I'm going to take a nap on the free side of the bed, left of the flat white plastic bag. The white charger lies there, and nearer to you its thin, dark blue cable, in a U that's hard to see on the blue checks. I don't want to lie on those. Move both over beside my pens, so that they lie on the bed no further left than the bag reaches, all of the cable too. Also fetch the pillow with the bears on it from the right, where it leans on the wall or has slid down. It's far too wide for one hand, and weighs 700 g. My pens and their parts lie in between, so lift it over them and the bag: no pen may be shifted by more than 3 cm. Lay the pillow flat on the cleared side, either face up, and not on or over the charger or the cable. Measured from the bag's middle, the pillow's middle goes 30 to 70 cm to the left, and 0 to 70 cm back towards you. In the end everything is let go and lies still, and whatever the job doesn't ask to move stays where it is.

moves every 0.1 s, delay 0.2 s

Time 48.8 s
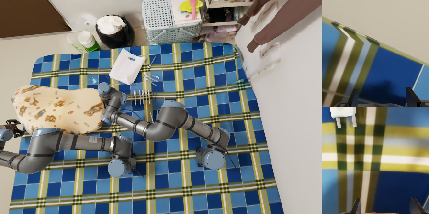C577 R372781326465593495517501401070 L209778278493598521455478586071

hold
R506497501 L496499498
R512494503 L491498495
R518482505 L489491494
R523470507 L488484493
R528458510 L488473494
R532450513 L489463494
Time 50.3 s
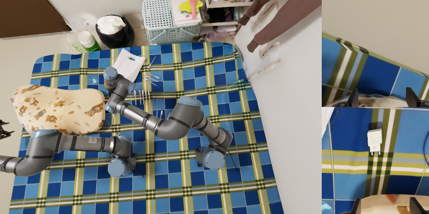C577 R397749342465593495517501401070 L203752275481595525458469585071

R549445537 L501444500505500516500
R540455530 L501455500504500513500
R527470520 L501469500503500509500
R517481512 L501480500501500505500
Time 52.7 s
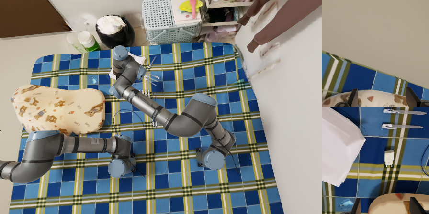C577 R412731353465593495517501401070 L204734275465589530464457583071

done
